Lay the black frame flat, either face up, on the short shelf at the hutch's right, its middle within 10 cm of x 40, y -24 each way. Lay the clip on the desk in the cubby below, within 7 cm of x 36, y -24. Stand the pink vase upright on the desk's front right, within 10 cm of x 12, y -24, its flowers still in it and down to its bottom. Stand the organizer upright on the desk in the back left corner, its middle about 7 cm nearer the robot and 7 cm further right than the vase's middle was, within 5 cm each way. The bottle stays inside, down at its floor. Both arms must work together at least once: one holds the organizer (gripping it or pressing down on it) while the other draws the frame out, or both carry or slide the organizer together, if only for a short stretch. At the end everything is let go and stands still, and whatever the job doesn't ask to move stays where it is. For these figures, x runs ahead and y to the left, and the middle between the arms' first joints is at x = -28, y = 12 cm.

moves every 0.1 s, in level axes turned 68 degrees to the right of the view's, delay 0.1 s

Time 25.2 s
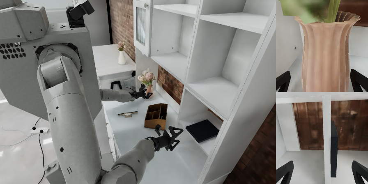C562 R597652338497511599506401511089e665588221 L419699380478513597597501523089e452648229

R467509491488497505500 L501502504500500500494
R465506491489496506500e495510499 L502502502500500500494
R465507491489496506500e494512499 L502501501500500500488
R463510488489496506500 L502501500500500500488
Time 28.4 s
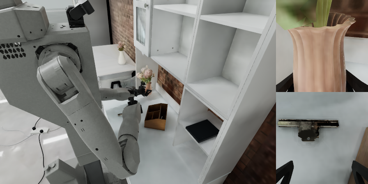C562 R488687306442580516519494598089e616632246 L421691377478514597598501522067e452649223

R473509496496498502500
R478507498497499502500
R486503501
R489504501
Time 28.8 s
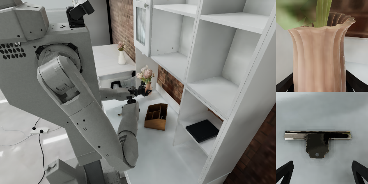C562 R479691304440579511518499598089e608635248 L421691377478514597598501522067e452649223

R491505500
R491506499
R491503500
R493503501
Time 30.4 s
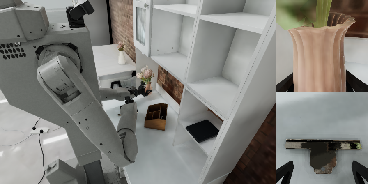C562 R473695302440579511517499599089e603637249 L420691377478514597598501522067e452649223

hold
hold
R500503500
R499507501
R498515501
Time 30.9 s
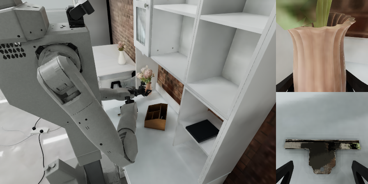C562 R474696302440579511517499599089e602637249 L420691377478514597598501522067e452649223

R496521501499499501500
R496524501
R496526499
R495522499
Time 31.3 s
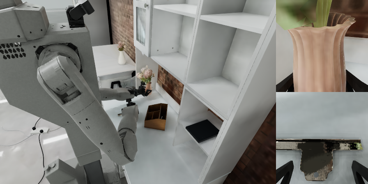C562 R473705305439578511517499598089e600638249 L420691377478514597598501522067e452649223

R495518498
R496511497
R497507496
R498504496500499500460
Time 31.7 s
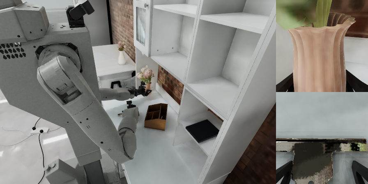C562 R472709306439578512517499598089e598638250 L420691377478514597598501522067e452649223

R498502496500499500460
R499501496500499500460
R499501497500500499460
R499501497500500500460
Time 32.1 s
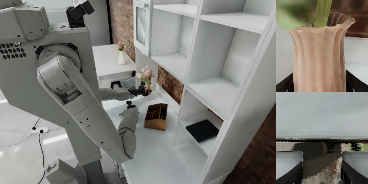C562 R472709305439578511517499599056e597638250 L420691377478514597598501522067e452649223

R499501496499499500460
R501496496
R503491497
R510478497
R514464496
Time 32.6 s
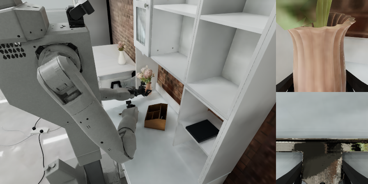C562 R471706303439578510516499599056e599638249 L420691377478514597598501522067e452649223

R514473497
R511488503
R505498503
R502499502
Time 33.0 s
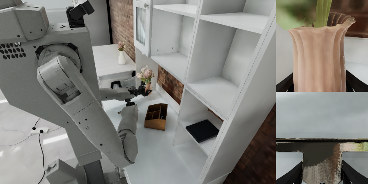C562 R476701302440579510516500599056e604636249 L420691377478514597598501522067e452649223

R500498501
R499497501
R499497501
R500498502
R500499502
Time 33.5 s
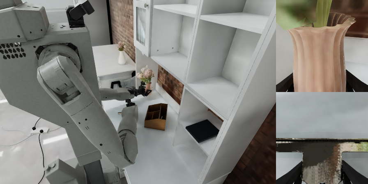C562 R476700302440579510516500599056e604636249 L420691377478514597598501522067e452649223

R500499502
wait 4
R504500498500501500490
R507500496500503500490
R519500489500506500490
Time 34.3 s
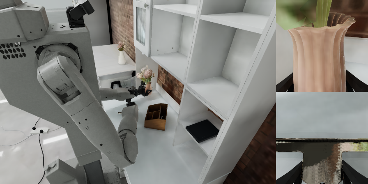C562 R476698303439578512517499598056e606636247 L420691377478514597598501522067e452649223

R529503480499509500490
R532508477498508498490
R533510476498508498490
R532505477499509499490
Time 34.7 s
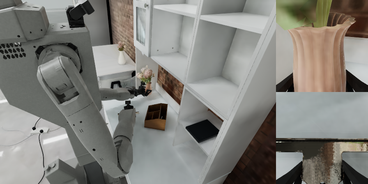C562 R488700297442579518529499596056e613637237 L420691377478514597598501522067e452649223

R534501479500510500490
R534503476499510500490
R535505475498510500490
R536506477498510499490
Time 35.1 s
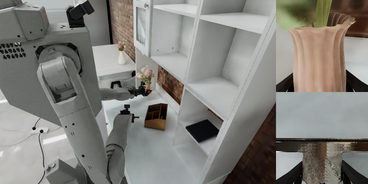C562 R499698292444578528543499590056e621635224 L420691377478514597598501522067e452649223

R536504489499510500490
R535502499499511500490e520489480
R532502504500510500490
R532501511500509499490
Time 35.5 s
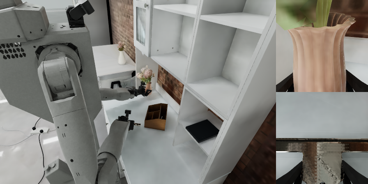C562 R513699291449579535556500583056e629632215 L420691377478514597598501522067e452649223

R532501514500510500490
R532502514500510500490
R533503514500510500490 L504500495500502500500
R533504514499510500490 L507500489500504500500
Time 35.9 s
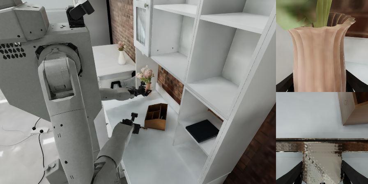C562 R525698299454578542567500574056e633629211 L421691377478514597598501522067e452649222

R534504516499511499490 L509500485500505500500
R533503516500511499490 L514503477499508500500
R532503514500510500490 L518503470499510500500
R532504514499510500490 L521502466499511501500
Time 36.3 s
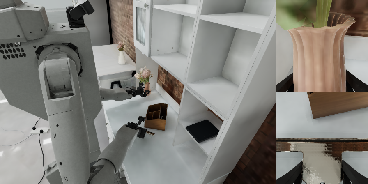C562 R538698307461578549578500563056e635627209 L425690370488514598599500512067e451649214

R534504515499510499490 L520504465499511501500
R534503517500510499490 L521504464499511500500
R533503516500510500490 L520502465500511500500
R533504515500511500490 L522500466500512500500
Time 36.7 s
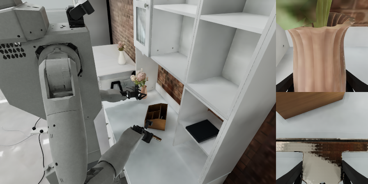C562 R551698315468578554586500551056e636626207 L433691357502514599600501498067e447649201

R533504515499511499490 L523501467499512500500
R532504515499510499490 L522501467499512500500
R532503516500510500490 L524500467500513500500
R533503516500510500490 L525501467500513501500
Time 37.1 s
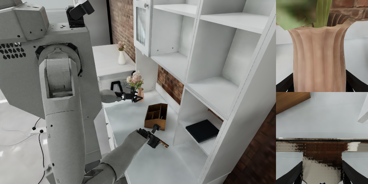C562 R564699322477579557593500537056e637626206 L443691345519515597598500481067e443647190

R532503516500510500490 L525501468500513501500
R532504513499510500490 L526501468500514500500
R534504512499510500490 L526500468500514500500
R534504512500509499490 L524501469499513500500
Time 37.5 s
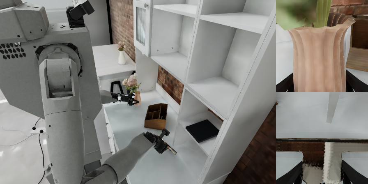C562 R579699329486579560597500523056e637625206 L453691333537514592593501463067e438644182

R534505512500509499490 L525501469499513500500
R534505511500509500490 L525500468499513500500
R535504512500509500490 L525500468500514500500
R533504513500508500490e493505500 L526500469500514500500
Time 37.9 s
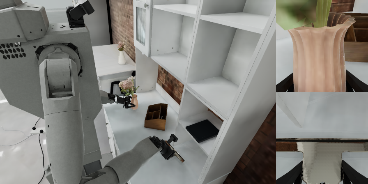C562 R593699335493579561599500511056e637626206 L463691321553515583584501446067e433641176

R531504515500508500490e491507502 L526501470499513500500
R527505514499507500490 L526499471500513499500
R517508520499504500490 L530500476500512499500
R510507530500503500490 L534501482499511500500
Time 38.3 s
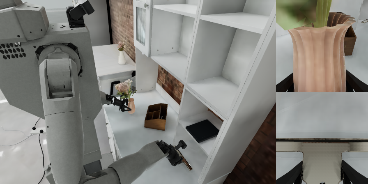C562 R604702341499579561600500501056e635627209 L473691311567515573574501432067e429638173

R507502535 L533499487500511500500
R503501537 L535497493500510500500
R501503538 L536498498500509500500
R500504540 L538498500500509500500
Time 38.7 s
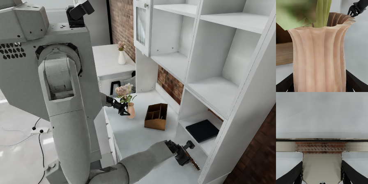C562 R607702355500578563600500500056e631630219 L487692307576516563564501423067e429639175

R499507535 L539498499500509499500
R499508529 L536500499499508499500
R500508523 L531501498499507500500
R499506517 L525500499500505500500
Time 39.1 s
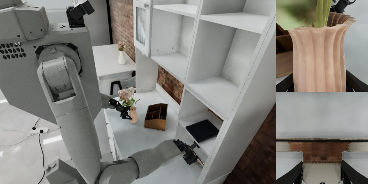C562 R608706366501579562600500499056e626631229 L501691307583515554554501416067e431641180

R498506511 L520500499500504499500
R498506506 L517501499499504499500
R498507502 L515501498499504500500
R498506500 L512500499
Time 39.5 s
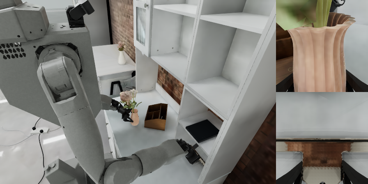C562 R608708369501579562600500499056e624632233 L507691307585515550550501413067e433643182

R499505501 L510500498499502500500
R499504501 L510501497
R499503502 L511501497499503499500
R498503501 L510501498
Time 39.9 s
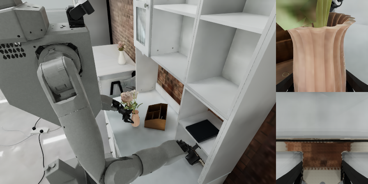C562 R608709369501579562600500499056e623632234 L510691306587515548548501412067e433643183

R498504501 L508500499
R497503500 L505500499
R497502500 L504501497
R498502499 L503501498
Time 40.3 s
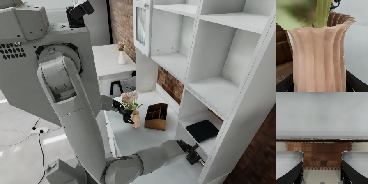C562 R608709370501578562600500499056e623632234 L512691307587515547547501412067e434644184

R498502499 L503501498
R498502499 L502501498
R498502499 L503501497
R498501500 L502501498
R498501500
hold
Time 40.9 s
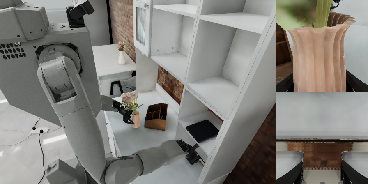C562 R607709370500578562600500500056e623632234 L512691306587515547547500412067e434644184

hold
hold
hold
R500500499499500500535 L503500500500501500500
R500500499499500500535 L505500500
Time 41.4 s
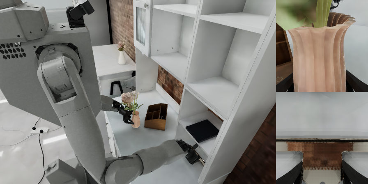C562 R607709370500578562600500500058e623632234 L512691306587515546547500412067e435644184

R500500500500500500531 L512500500500503500500
R501500500500500499510 L518499501501504500500
R501491493 L528498501501505500500
R501482488 L535497502501506500500
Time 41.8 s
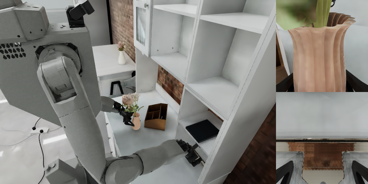C562 R606709370501578562600500500089e623632233 L519692305589515542543500410067e436645186

R499486489 L526497502500504500500
R508488480500500499500 L522497503501503500500
R513486472501500499500 L522499502501504500500
R511485467 L524499502501505500500
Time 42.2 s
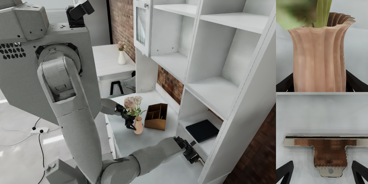C562 R604701364498577564600502501089e627631227 L529692305592516537537500407067e441646190

R511492464501497499500 L526497502501505500500
R510493463502496499500 L527496503501504500500
R513494459502497499500 L526498503500504500500
R515494459502497499500 L527498502500505500500
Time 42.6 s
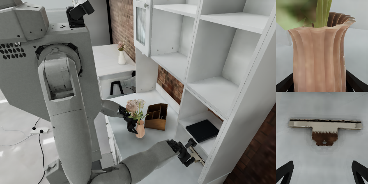C562 R608697351497575565600501504089e636626214 L540692304594515531532500405067e445648195

R513494460503497499500 L528498502501506500500
R512494460502496499500e520480464 L529498503501505500500
R515492462503495500500 L532497507501506500500
R518490464504493500500 L536498508500508500500
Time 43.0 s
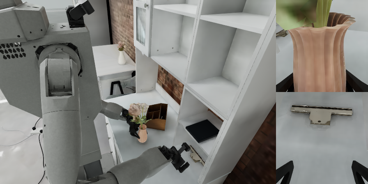C562 R612693338492572569600502510089e645618202 L551693304596516524524500403067e450649201

R520490467504493499500 L535497510501509500500
R525487471504491499500 L535495513501508500500
R525485473505489500500 L536496513501509499500
R527485475505490500500 L538497512501509499500
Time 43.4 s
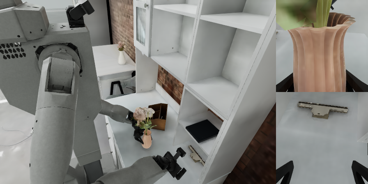C562 R619687327482566573598502522089e654605193 L565693307598516511511499401067e458650211

R520492482502494499500 L524495509501505499500
R517495481502494499500 L523496511501503500500
R510493488502495500500 L515499506
R517492482503493500500 L520504508501502501500
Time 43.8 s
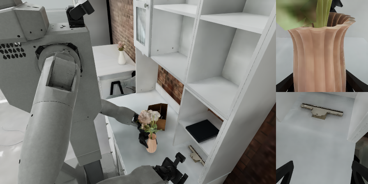C562 R626682322476561575595501530089e661593190 L574693309599516506506499400067e465650220

R521488478504491501500e513469490 L530499510501503499500
R523487479504492500500 L535500512501503499500
R519493480503493500500e507479490 L531500513
R512497482501494500500 L524501511
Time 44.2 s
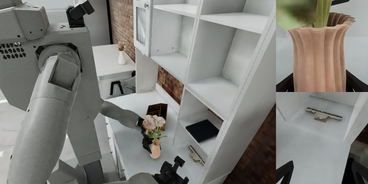C562 R632677317467556576591500540089e664585187 L585695312599515502502499400067e472648227

R509500486500496500500 L518504508e508495519
R505500492 L512503505e500497516
R503500496e495507491 L505504505
Re493511490 L500506508
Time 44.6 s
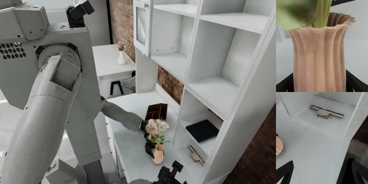C562 R634677313463557574589500545089e665583185 L591696313599515501501500400067e476647232

R502499501 L501507506
R500502498 L503506503
R500502499 L504504503e498498510
R501500500e493510492 L504506503e497498512
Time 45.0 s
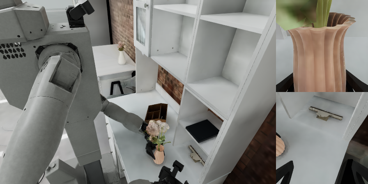C562 R635676313464556575590500544089e663585183 L592699314599514503503499400067e477646234

Re492513490 L501506503
L498505505
L498504502
L497505501
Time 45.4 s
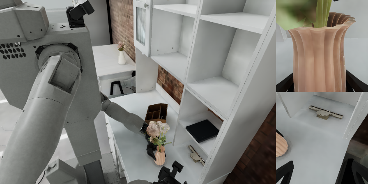C562 R634677313464556575590500543089e662587181 L593699314599513502502501400067e477645237

L497505501
L497505501
L498505500
L498504500
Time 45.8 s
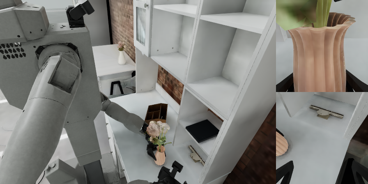C562 R634677313464556574590500543089e662587181 L593699314599513502502501400067e477645237

L498504500
L498503500
L499502500
L499502500
L499502500
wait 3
L500501500500500500524
L499501500500500500524
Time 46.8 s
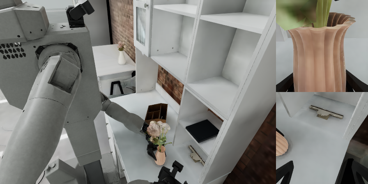C562 R634677313464556574590500544089e662587181 L593700314599515502502500400073e477645237

L500498500500500499516
L502494501
L503495500
L502496500
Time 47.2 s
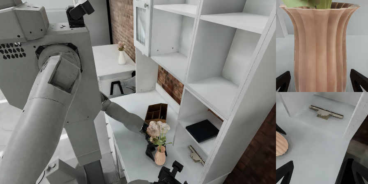C562 R634677313464556574590500544089e662587181 L592701315599515502502500400089e477645237

L501498500
L500498500
L499499500
L491498499500498501500
L485498499500496502500
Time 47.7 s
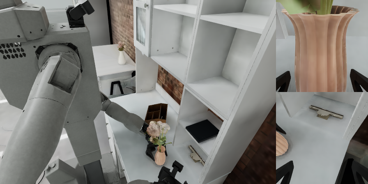C562 R634676313464556574590500544089e662587181 L592700315599514503503500400089e475646236

L472499496500494503500
L462501494500493503500e459508477
L460502492499493503500e458507475
L459501491499493504500
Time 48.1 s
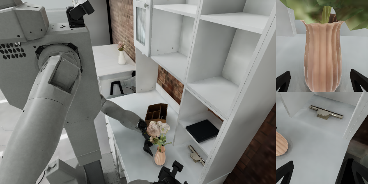C562 R634676313464556574590500544089e662587181 L580698314598517512512500401089e464648228

L462498489499492505500
L465494486499493504500
L464494490498493505494
L462491495498492505494
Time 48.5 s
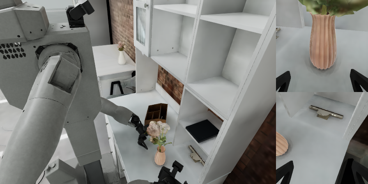C562 R634676313464556574590500544089e662587181 L567695311595523522523499403087e451649218

L464490499498492505488
L463484506496490507488
L460478514494488509488
L458469520494487508488
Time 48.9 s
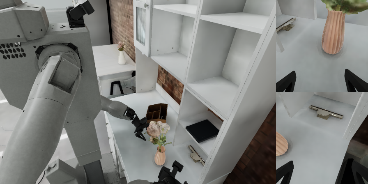C562 R634676313464556574590500544089e662587181 L552689314588534534537497407069e442648210

L458469521493487508488
L462476519494488508488
L469480515495490507488
L474486512495491506489
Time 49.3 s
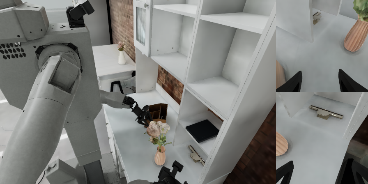C562 R634676313464556574590500544089e662587181 L536678324576546546554495416049e437647207

L473491515496491506494
L472494519496490506500
L470496522496489506500e506501501
L472497521497490506500
